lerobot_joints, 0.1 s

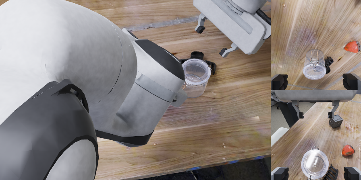R joints 17 24 -24 -113 42 107 -101, 545 -212 180, -24 54 -81, 91 42 2, 76. L joints -6 19 -32 -131 -74 173 -33, 480 -73 162, 25 -52 -82, 90 43 0, 76. Camera 27 78 880, 51 -9 -86, -18 -98 0
{"right_j1.pos": 16.8, "right_j2.pos": 24.3, "right_j3.pos": -24.3, "right_j4.pos": -112.7, "right_j5.pos": 42.1, "right_j6.pos": 107.5, "right_j7.pos": -100.5, "right_grip.pos": 98, "left_j1.pos": -6.4, "left_j2.pos": 19.1, "left_j3.pos": -31.9, "left_j4.pos": -130.8, "left_j5.pos": -73.7, "left_j6.pos": 172.9, "left_j7.pos": -32.5, "left_grip.pos": 98}

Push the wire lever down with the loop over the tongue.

{"right_j1.pos": 17.2, "right_j2.pos": 23.5, "right_j3.pos": -24.4, "right_j4.pos": -113.1, "right_j5.pos": 40.8, "right_j6.pos": 107.6, "right_j7.pos": -99.3, "right_grip.pos": 100, "left_j1.pos": -5.5, "left_j2.pos": 17.6, "left_j3.pos": -32.1, "left_j4.pos": -132.2, "left_j5.pos": -74.3, "left_j6.pos": 171.6, "left_j7.pos": -31.6, "left_grip.pos": 100}
